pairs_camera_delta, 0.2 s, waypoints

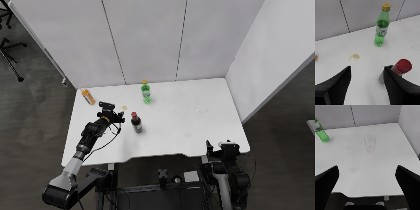R 303 189 829, -7 -49 87, 100 0 8, 99. L -222 40 909, 21 -30 93, 96 22 -15, 56. Camera 1068, -3 -51 -86

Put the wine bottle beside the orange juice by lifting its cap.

R: position x=+0 y=+0 z=+0 | L: position x=+25 y=+13 z=-13 rotation rx=+0.3 ry=+3.1 rz=+4.3 grip=+1
